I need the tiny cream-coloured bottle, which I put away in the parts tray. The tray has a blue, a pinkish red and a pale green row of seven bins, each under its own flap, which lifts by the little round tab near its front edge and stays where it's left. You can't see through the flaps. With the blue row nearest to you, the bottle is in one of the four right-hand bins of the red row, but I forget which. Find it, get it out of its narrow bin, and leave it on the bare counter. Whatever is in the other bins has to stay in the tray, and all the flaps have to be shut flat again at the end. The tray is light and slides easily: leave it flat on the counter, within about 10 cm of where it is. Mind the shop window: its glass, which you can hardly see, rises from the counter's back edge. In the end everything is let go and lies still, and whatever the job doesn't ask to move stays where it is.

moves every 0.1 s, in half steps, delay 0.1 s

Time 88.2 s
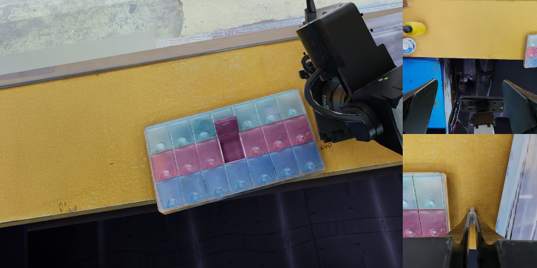C567 R520676326490587549597499522007 L409603310491587548599503512087

hold
hold
R500496502500500500514
R500496502500500500514
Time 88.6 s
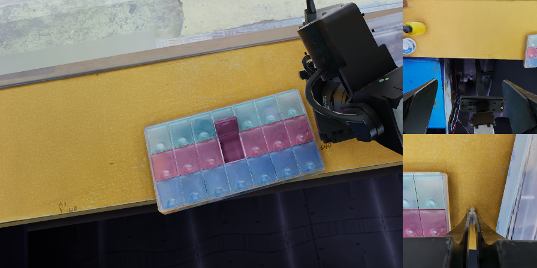C567 R520676326489587549597500523010 L409603310491587548599503512087

R500496502502500500511
hold
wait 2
R502464500500500498500
R505430497
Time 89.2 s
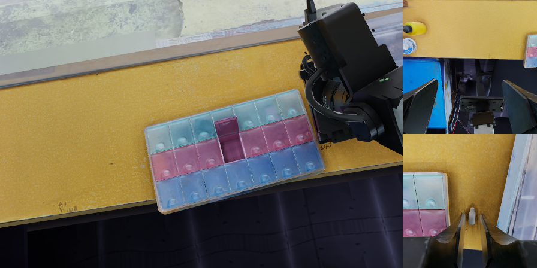C567 R520676326489587549597500523020 L409603310491587548599503512087

R505390507512504498500
R504364515524508500500
R481380519526512502500
R460404522524518504500
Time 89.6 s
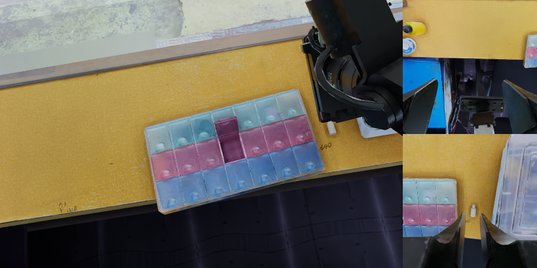C567 R518660329486581557597501523020 L409603310491587548599503512087

R436446520518516503500
R428474519515516505500
R430494519514514502500
R423494522517514505500
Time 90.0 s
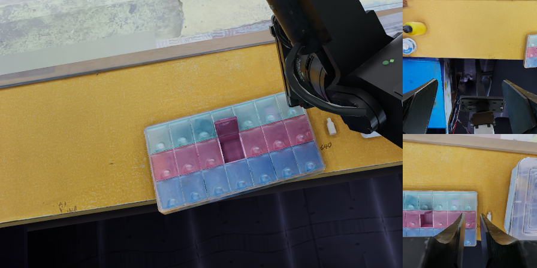C567 R508651330484575564597502523020 L409603310491587548599503512087

R413482526523514508500
R418474529525514510500
R417478525523512510500
R418484521521512508500
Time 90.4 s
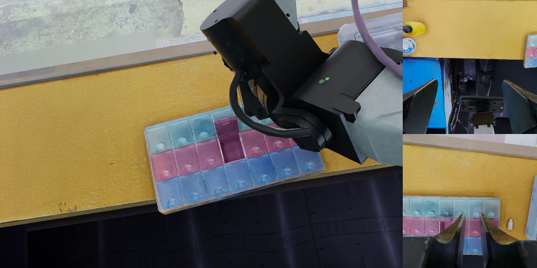C567 R494652330483571569597501523020 L409603310491587548599503512087

R422488518517510507500
R427490514515508509500
R435488516514510510500
R457506513509508506500
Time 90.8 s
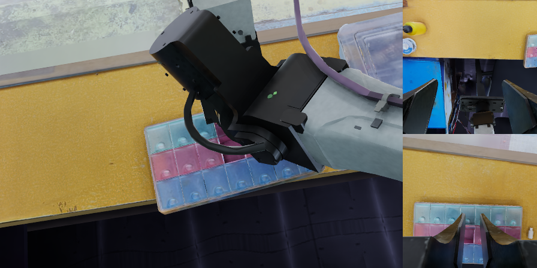C567 R485653330481568571597501525020 L409603310491587548599503512087

R478522511506506503500
R497532508504506499500
R503536505502506498500
R504534501501506496500
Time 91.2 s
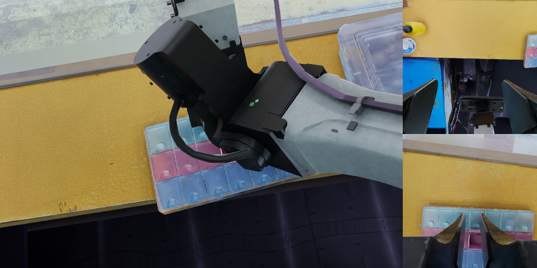C567 R481655330479566572597503526020 L409603310491587548599503512087

R504532501501506496500
R504530501501506496500
R504534499501506496500
R506534499501506494500
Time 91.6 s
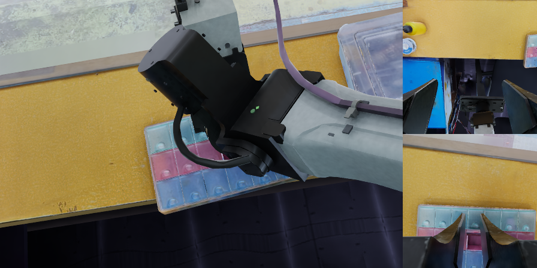C567 R482658329480567571597502526020 L409603310491587548599503512087

R504534499501506494500
R506532499501506494500
R506528501501506496500
R506522501501506496500
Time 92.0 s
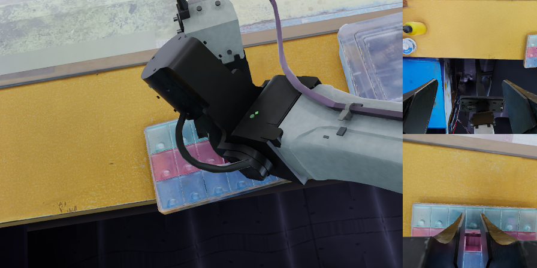C567 R482661329481568571597501526020 L409603310491587548599503512087

R502518502503506496500
R500516502503506496500
R502516502503506496500
R504516503503506496500
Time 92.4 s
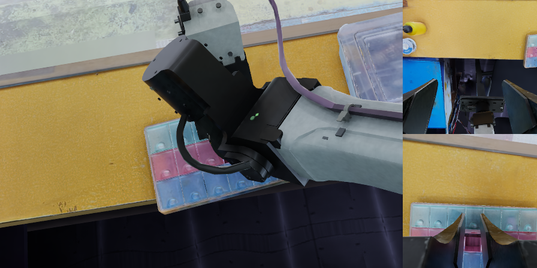C567 R483662329481568571597500526020 L409603310491587548599503512087

R504512503503506496500
R502508500
hold
hold
